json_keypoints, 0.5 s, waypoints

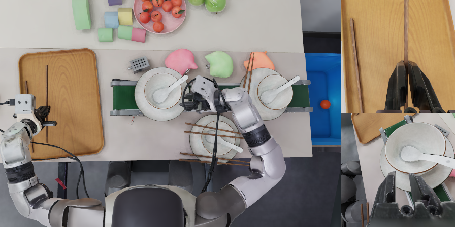R 286 -102 171, 4 74 -67, 91 -30 -28, 17. L 278 328 76, 59 -13 -80, -1 -99 15, 4. Camera 162 1 934, 12 -8 -99, 0 -100 8
{"right": {"points": [280.5, -191.0, 250.5, 268.6, -96.1, 175.7, 302.8, -107.3, 165.4]}, "left": {"points": [206.9, 343.3, 171.6, 277.6, 316.1, 77.7, 277.7, 340.3, 74.0]}}

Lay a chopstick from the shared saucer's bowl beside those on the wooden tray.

{"right": {"points": [273.8, -215.9, 236.1, 242.9, -136.5, 149.3, 278.5, -145.2, 137.3]}, "left": {"points": [196.0, 374.3, 165.1, 258.7, 365.9, 62.7, 256.7, 385.8, 61.8]}}
